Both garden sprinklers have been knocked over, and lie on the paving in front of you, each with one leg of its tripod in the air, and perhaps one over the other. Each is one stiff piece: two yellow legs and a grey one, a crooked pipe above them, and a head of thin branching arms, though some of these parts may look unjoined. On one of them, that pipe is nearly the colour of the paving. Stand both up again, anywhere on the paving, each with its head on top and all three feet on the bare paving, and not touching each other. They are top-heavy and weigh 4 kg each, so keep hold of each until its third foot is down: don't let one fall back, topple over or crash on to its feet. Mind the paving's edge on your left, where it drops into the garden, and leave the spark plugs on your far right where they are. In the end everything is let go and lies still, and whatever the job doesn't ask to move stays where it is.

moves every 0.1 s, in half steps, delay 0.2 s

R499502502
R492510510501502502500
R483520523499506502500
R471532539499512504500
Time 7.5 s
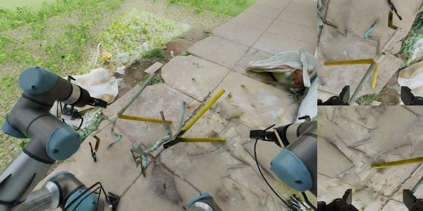C550 R604633324509590544402499522087 L427629366512587547403500524088

R458546554498516507500
R441558567498520507500
R425568578500522508500
R406574583502526508500
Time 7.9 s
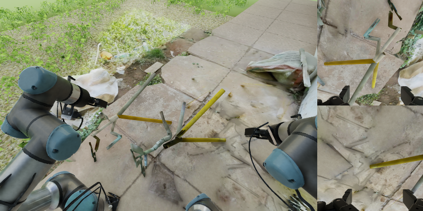C550 R601637328509590543403497526087 L427629366512587547403500524088

R390578585504528509500
R377578584506528509500
R368576578509528510500
R363572569511528510500
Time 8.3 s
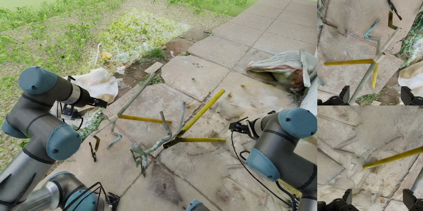C550 R590645337510590542407494536087 L427629366512587547403500524088

R366566556513526509500
R377558545513522509500
R395546532511518510500
R421534523508514508500
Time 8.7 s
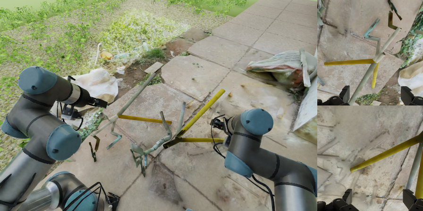C550 R575654346512589545412489546087 L427629366512587547403500524088

R448522514505508505500
R469512508503506503500
R485506504
R492504502
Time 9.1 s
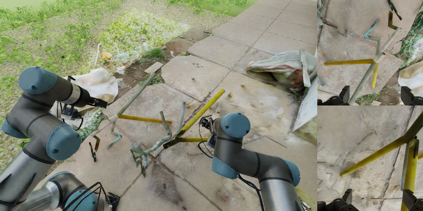C550 R564659349512587547415484551087 L427629366512587547403500524088

R496502501
hold
hold
hold
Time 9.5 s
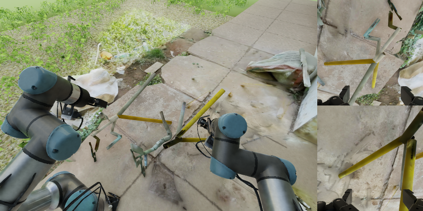C550 R563659349512587547416483552087 L427629366512587547403500524088

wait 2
R496502501
R482506503502502501500
R462514506505506503500
R436524509508510506500
R407534508511514510500
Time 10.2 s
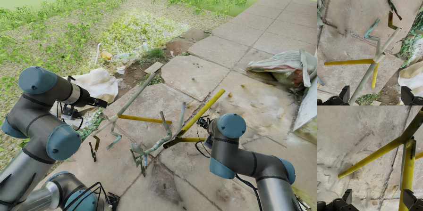C550 R562660349512587548416483552087 L427629366512587547403500524088

R379542505514518513500
R355548499519520518500
R333554488522522521500
R318556476524524527500
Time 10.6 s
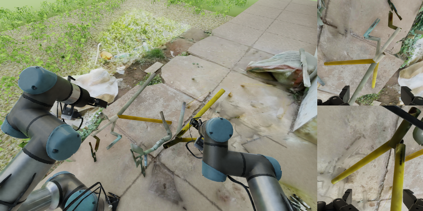C550 R552663350511586551420478555087 L427629366512587547403500524088

R307558460525524531500
R303556442526524535500
R305554427527524538500
R314550413526524543500
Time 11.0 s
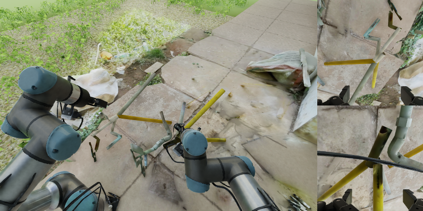C550 R534669349509582557427467560087 L427629366512587547403500524088

R326546403524522543500
R342540397522520544500
R363534397518516543500
R386528406514514538500
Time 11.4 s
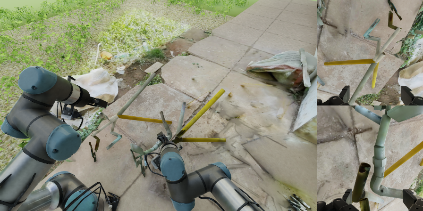C550 R508676339501575566442447562087 L427629366512587547403500524088

R410522418511510532500
R436514438509508525500
R461510461504504515500
R477504477503502510500
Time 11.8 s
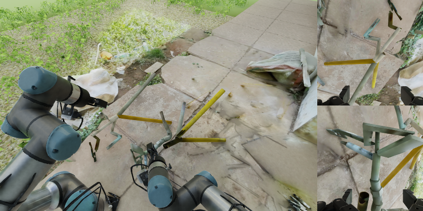C550 R493680328494570571455435561087 L427629366512587547403500524088

R489502489
R495500495
hold
hold
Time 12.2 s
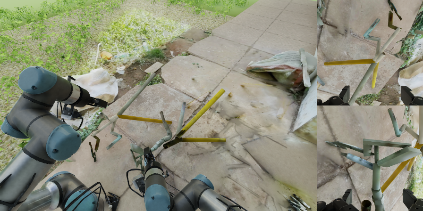C550 R489681324491569572460432561087 L427629366512587547403500524088

hold
R498508509500500500475
R498516517500500500475
R496524526500500500475
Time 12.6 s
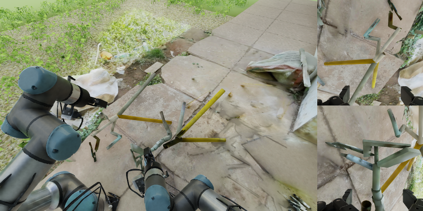C550 R489681324491569572460431561087 L427629366512587547403500524088

R496530532
R497528530500500500485
R498528532500500500489
R496528532500500500490
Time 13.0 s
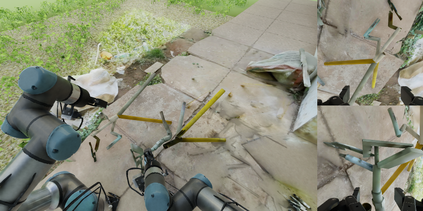C550 R489683326491569572460431561062 L427629366512587547403500524088

R497528534500500500490
R497528534
R496526532
R497524530
